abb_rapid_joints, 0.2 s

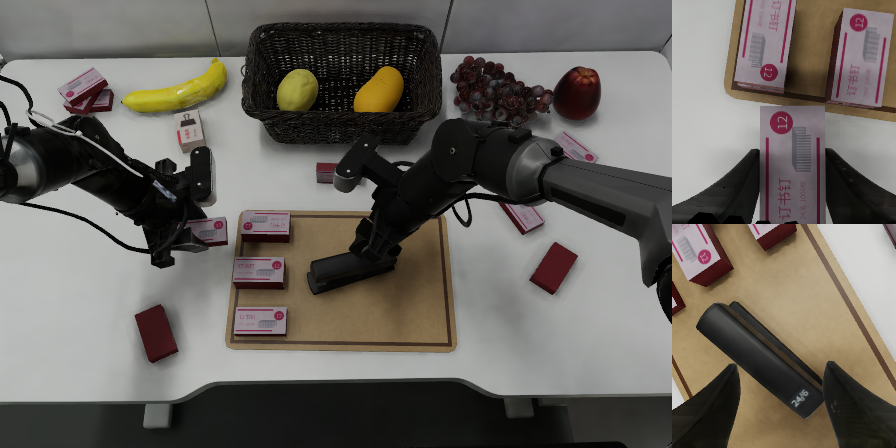R joints 33 108 -66 28 42 -46, 299 -39 86, 3 42 -91, 87 -46 -19, 52. L joints -6 102 -55 -27 42 99, 312 188 65, 5 -36 -93, -99 -13 0, 36. Camera 2 -2 699, 45 1 -89, 1 -100 -1
T_ROB_R: MoveAbsJ [33.0,108.2,-66.4,28.1,41.6,-46.0], vmax, fine, tool0;
T_ROB_R: g_MoveTo 52.5;
T_ROB_L: MoveAbsJ [-5.8,102.2,-54.9,-27.2,42.3,99.4], vmax, fine, tool0;
T_ROB_L: g_MoveTo 36.1;

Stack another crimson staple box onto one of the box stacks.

T_ROB_R: MoveAbsJ [21.6,103.3,-59.2,24.1,36.2,-45.8], vmax, fine, tool0;
T_ROB_R: g_MoveTo 52.9;
T_ROB_L: MoveAbsJ [-15.3,91.9,-42.1,-30.6,37.3,99.7], vmax, fine, tool0;
T_ROB_L: g_MoveTo 24.3;
